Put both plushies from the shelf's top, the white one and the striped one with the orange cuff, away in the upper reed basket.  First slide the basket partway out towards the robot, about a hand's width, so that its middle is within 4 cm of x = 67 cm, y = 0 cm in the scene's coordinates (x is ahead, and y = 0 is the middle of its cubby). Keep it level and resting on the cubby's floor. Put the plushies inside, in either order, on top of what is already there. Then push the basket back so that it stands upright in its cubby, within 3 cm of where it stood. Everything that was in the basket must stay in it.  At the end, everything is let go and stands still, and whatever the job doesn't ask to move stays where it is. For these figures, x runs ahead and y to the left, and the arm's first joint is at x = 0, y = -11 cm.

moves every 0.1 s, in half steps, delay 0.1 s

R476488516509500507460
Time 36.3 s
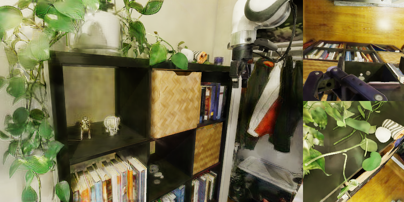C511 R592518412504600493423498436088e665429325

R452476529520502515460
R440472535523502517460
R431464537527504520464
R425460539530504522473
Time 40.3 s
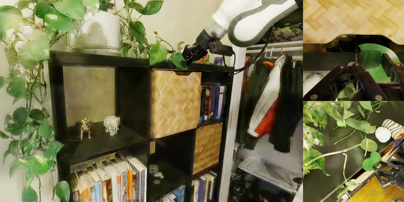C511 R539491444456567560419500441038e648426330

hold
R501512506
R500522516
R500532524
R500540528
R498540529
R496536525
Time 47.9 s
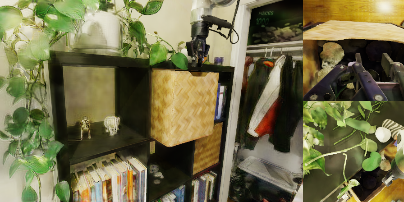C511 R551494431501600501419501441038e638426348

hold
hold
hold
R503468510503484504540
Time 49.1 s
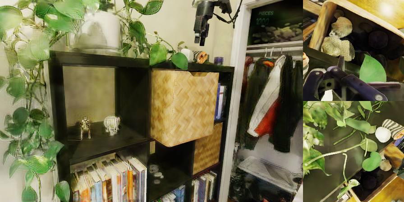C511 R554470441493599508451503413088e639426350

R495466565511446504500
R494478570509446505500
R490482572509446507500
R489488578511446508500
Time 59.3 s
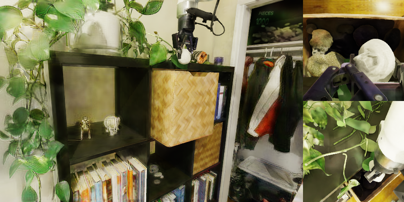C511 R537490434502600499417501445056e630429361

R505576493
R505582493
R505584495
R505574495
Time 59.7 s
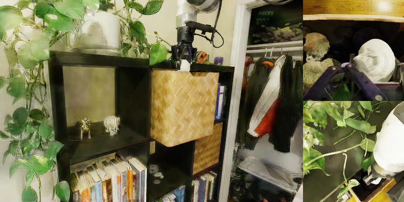C511 R537501434502600499417501445056e630429360

R505570495
R503562495
R501554496
R501548496
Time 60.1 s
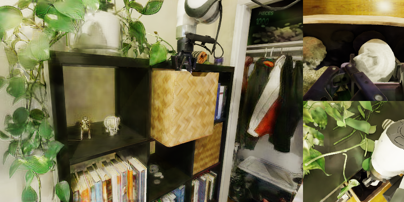C511 R537511434502600499417501445056e631429360

R500534498
R500528500
R498524500
R498524500
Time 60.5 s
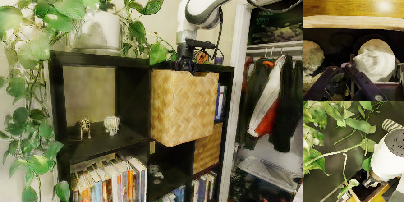C511 R538515433502600499416501445056e631429360

R496526501
R496528501
R496528501
R496522503
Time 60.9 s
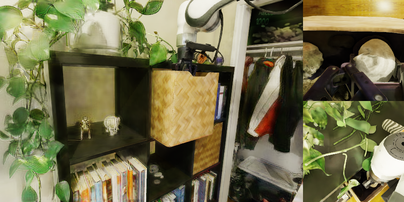C511 R538518433501600499416501445056e631429360

R496518503501500504519
R496514503500500502519
R494512503500500502519
R494512503500500502512
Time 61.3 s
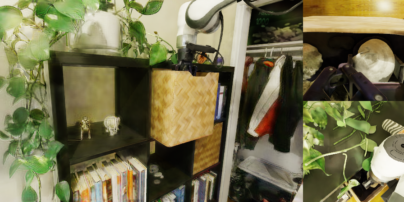C511 R538519433501600499416501445071e631429360

R494512503
R494512503
R494508501
R496504499
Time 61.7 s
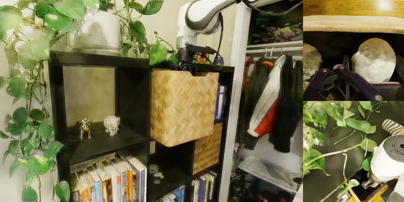C511 R538520433501600500416501445074e630429361

hold
hold
hold
hold
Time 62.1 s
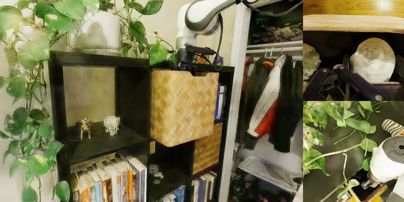C511 R537521433501600500416500445074e630429361

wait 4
R500452500
R500404500
R504362499
R508336499
R521334507505496505514
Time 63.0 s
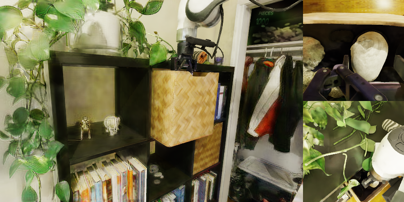C511 R537506434500600501416501446074e632428358

R531340518510490513514
R545350528514484516511
R557356532519482517500
R571368544521480519500
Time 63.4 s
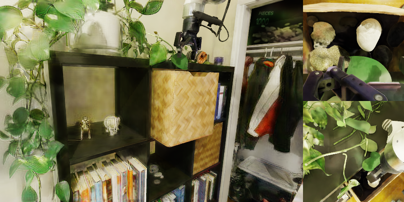C511 R540485438492599509418499443088e637427354

R579378553524480523500
R578410561526480524500
R574442566526480524500
R567470557523480521500
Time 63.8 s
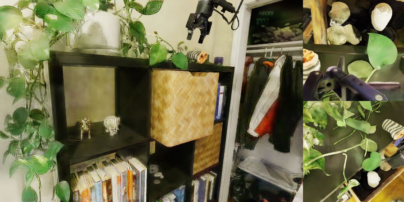C511 R552465448477595521424496435088e645425346

R565492555523482519500
R565502557523482519500
R565506559525482519500
R565508557523482517500
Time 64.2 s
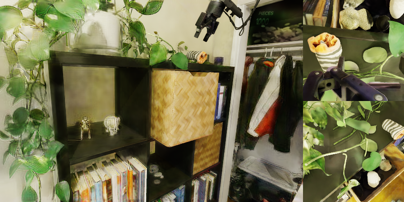C511 R560463457466590529429496430088e650425342

R560508550520484515500
R551506541518486513500
R534506527516488510500
R525504521513490508500
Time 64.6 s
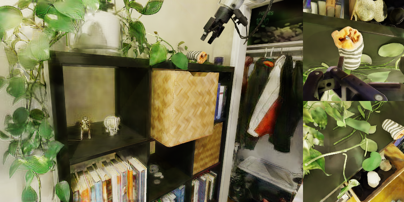C511 R569463467457583535433497425088e654425339

R518504515511490506500
R514502512509490505500
R512502510509490505500
R509500509509492505500
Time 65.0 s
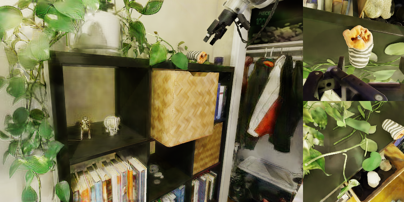C511 R573464470453580537435498424088e656425339

R505500505507492503500
R505500505507492503500
R505500505507492503500
R505500505507492503500
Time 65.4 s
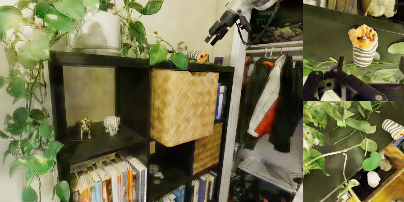C511 R574464472451578539437498423088e656426339

R502500502506494501500
R500500498504494499500
R495500495504494499500
R495500495
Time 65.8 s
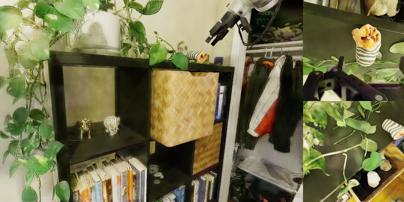C511 R575464473450577539437499422088e657426339

R495500495
R495500495
R495500497
hold
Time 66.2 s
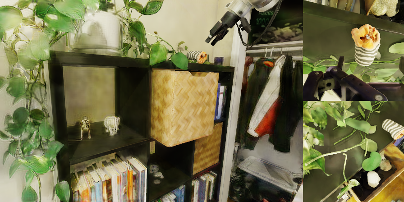C511 R575464473449577539439500421088e657426339

hold
hold
hold
R486522512500496500500
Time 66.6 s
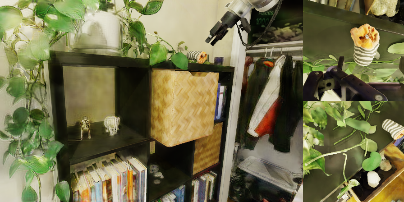C511 R575464473449577539439500420088e657426339

R471544524500490500500
R459564536498492500500
R450578546
R450574548
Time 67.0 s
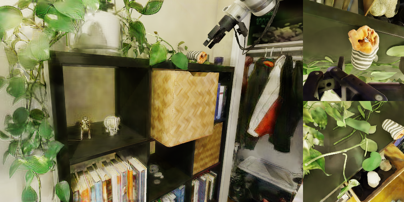C511 R571470475447576537443499418088e655425342

R452568543
R461552536
R470538531
R481520523500500498460
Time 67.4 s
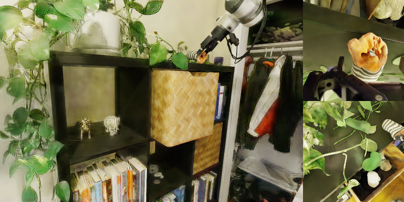C511 R565480479447577536443499418088e651425348

R488508518502500500460
R492500515502500500460
R492496513500500500460
R492498511500500500460
